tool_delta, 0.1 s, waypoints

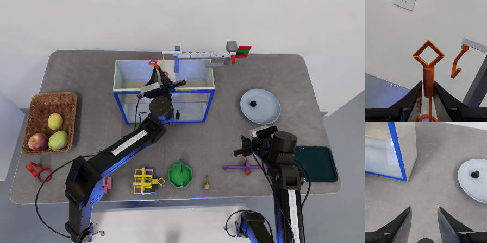R 264 751 295, -22 66 72, 96 0 29, 30. L -53 653 499, -18 -8 98, 92 -36 14, 11. Camera 1002, 4 91 42, 100 -5 0

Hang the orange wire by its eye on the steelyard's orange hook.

R500500500500500500501 L495511497493503519489
